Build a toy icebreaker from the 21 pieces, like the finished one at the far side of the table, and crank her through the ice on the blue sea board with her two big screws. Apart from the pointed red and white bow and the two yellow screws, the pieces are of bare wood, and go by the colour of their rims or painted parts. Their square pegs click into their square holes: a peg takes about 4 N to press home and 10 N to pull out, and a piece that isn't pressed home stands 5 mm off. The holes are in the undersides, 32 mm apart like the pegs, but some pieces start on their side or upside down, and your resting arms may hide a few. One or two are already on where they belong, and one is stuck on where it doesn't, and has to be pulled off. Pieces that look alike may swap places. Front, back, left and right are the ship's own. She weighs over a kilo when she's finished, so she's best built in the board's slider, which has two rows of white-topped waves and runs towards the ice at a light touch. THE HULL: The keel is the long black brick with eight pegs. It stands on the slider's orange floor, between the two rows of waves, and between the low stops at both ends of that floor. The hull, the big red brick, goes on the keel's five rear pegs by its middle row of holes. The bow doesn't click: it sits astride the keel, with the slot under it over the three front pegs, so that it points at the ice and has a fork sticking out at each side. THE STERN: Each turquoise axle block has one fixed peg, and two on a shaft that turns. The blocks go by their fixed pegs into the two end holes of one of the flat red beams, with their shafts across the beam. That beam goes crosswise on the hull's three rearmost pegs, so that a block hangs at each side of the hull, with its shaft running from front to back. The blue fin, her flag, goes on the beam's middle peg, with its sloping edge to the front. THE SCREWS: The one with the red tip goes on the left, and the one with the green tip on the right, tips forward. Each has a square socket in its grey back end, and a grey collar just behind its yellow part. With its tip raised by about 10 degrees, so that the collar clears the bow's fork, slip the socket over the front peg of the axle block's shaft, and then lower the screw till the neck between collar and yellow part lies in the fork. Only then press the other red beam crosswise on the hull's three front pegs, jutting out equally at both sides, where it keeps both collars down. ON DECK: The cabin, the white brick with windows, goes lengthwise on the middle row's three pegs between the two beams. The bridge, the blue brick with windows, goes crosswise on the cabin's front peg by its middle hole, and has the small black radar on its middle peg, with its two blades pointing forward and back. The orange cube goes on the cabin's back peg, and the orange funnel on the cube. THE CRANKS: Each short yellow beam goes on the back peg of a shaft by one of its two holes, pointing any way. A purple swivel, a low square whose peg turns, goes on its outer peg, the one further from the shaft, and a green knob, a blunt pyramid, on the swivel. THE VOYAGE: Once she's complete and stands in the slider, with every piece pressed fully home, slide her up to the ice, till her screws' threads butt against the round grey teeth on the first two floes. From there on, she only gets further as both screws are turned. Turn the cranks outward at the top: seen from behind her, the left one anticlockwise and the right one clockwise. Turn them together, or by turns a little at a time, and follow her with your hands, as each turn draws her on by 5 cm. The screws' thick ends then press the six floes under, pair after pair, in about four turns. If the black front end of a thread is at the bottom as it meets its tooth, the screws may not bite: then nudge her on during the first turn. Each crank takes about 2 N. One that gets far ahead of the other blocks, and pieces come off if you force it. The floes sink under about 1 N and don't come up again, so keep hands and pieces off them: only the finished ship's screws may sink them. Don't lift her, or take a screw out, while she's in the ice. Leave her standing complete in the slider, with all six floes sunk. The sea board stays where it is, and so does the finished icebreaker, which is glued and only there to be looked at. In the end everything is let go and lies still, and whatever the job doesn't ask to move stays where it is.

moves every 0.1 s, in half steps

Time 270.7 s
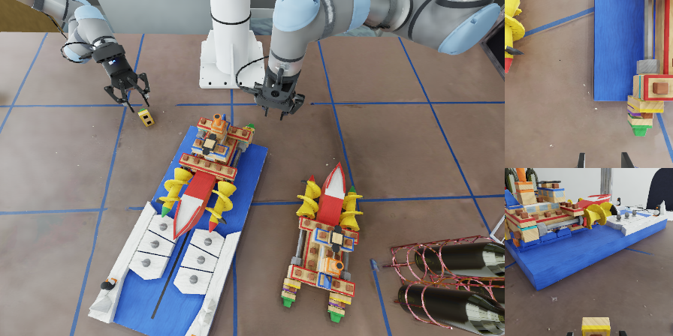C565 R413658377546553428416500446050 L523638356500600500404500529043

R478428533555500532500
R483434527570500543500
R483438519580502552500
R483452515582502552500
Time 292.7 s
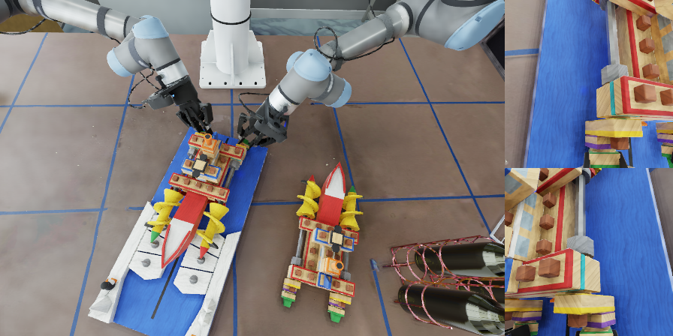C565 R471657351541578452421556524032 L500658341449584480415454526032

R529494483 L470494503
R535484478 L460484502
R537474474 L454474502
R535462474 L458462500
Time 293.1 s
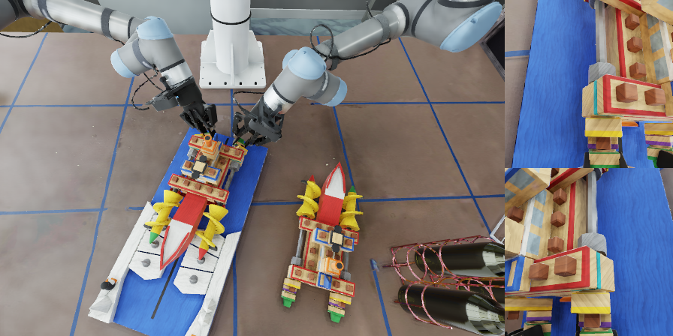C565 R474656349541578452421556524032 L497657341449584480415454526031

R529452475 L462452498
R519444479 L472444495
R509436480 L482440491
R493434484 L499438484
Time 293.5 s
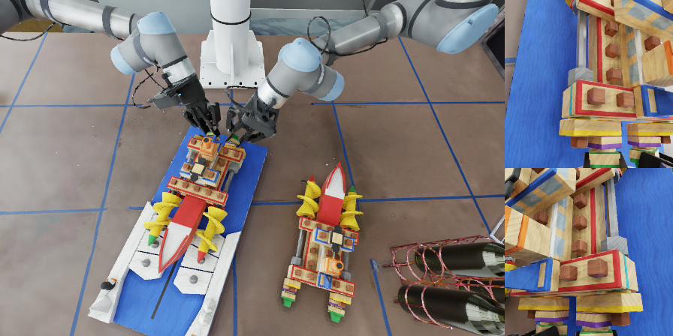C565 R478650346541578452421556524032 L492651341449584480415455526031

R481436487 L511440480
R466444492 L525448477
R456452496 L535454474
R446466500 L545468472
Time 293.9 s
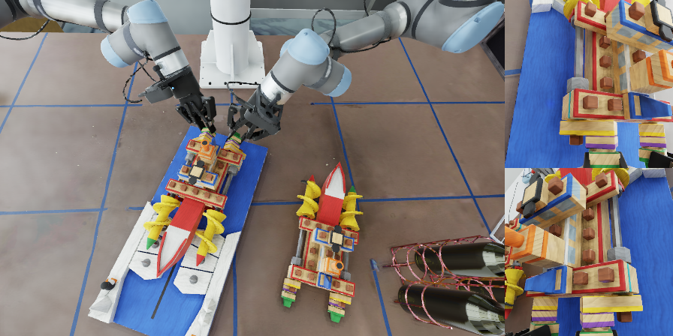C565 R475644345541578452421556524032 L493645338449584480415454526031

R440476501 L553480468
R438492501 L555494468
R438504501 L555508468
R442520499 L551524470
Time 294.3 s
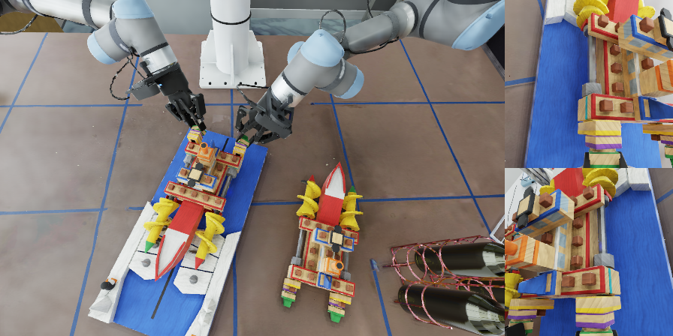C565 R467642345541578452421556524032 L500642334449584480415454526031

R446530498 L547536470
R456542496 L537548474
R464552494 L529556477
R478558489 L513562483
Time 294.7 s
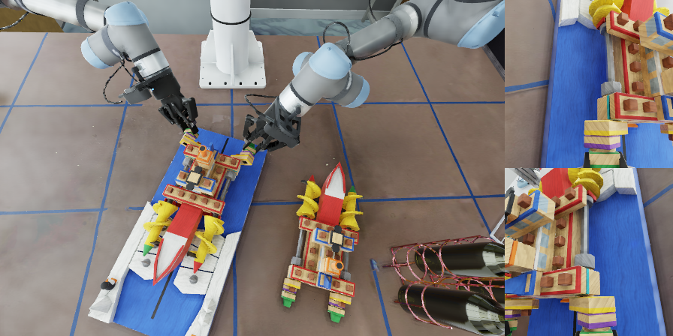C565 R462647345541578452421556524032 L505647330449584480415454526031

R491560486 L501564488
R507558480 L484560491
R519554477 L470558497
R531546473 L458548500
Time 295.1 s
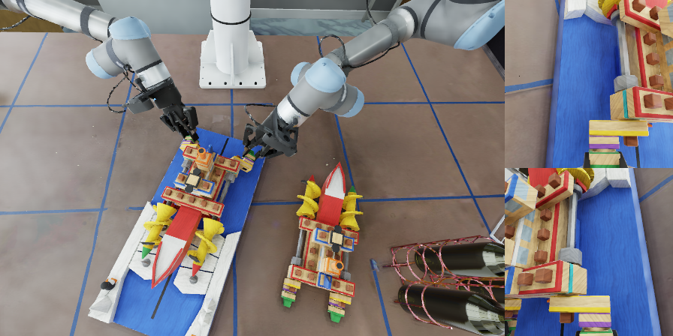C565 R462654343541578452421556524032 L504654329449584480415455526031

R539538470 L448540502
R547524468 L442524505
R552512466 L436512505
R554496466 L436498505
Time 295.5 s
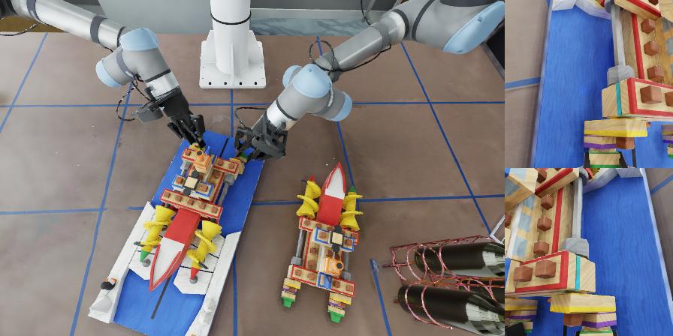C565 R467657339541578452421556524032 L497658329449584480415454526031

R552484466 L438486505
R545470468 L444472503
R539458470 L452460500
R527450473 L464450496
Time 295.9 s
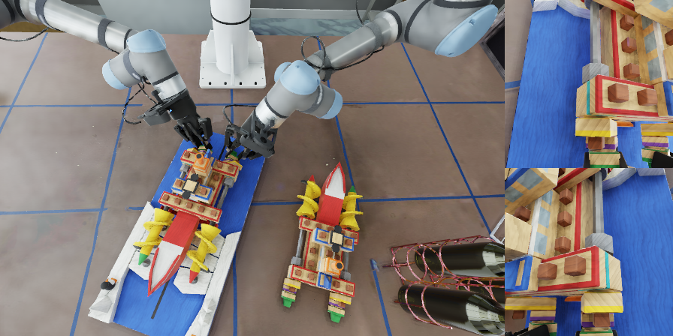C565 R472655336541578452421556524032 L491655329449584480415455526031

R517442477 L472442495
R505436482 L488438489
R493434484 L501438484
R476438489 L515442479
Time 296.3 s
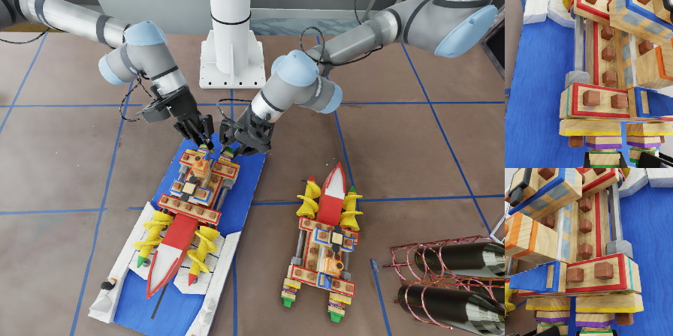C565 R473648334541578452421556524032 L488648328449584480415454526031

R464444492 L527448475
R452456496 L539458472
R444466499 L547468470
R440482501 L553484468
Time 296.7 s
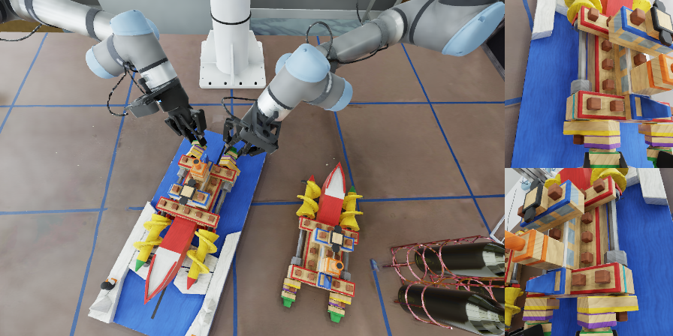C565 R469643333541578452421556524032 L491643325449584480415454526031

R436494501 L555496468
R438508501 L553514470
R442522499 L551526470
R452530498 L543538474
